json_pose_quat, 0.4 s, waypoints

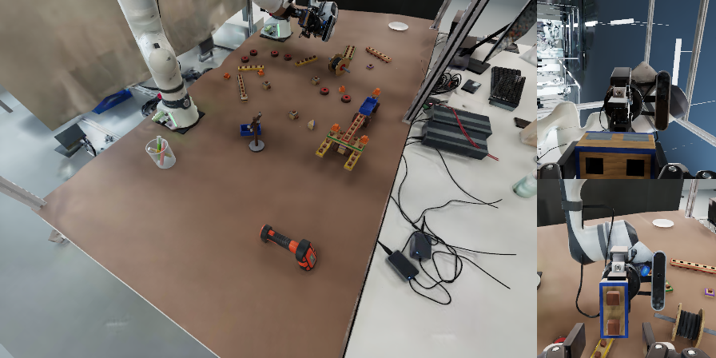R 323 65 324, 15 86 -49, 99 -15 3, 54. L 331 126 295, -14 -87 48, 7 47 88, 64. Camera 821 -1087 765, -29 48 -83, 87 49 -2
{"right": {"position": [0.323, 0.065, 0.324], "rotation": [0.317, -0.650, -0.570, -0.391], "gripper": 0.054}, "left": {"position": [0.331, 0.126, 0.295], "rotation": [0.857, 0.509, -0.042, -0.066], "gripper": 0.064}}

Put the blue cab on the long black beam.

{"right": {"position": [0.328, 0.115, 0.304], "rotation": [0.315, -0.648, -0.571, -0.394]}, "left": {"position": [0.332, 0.126, 0.294], "rotation": [0.857, 0.510, -0.042, -0.066], "gripper": 0.024}}
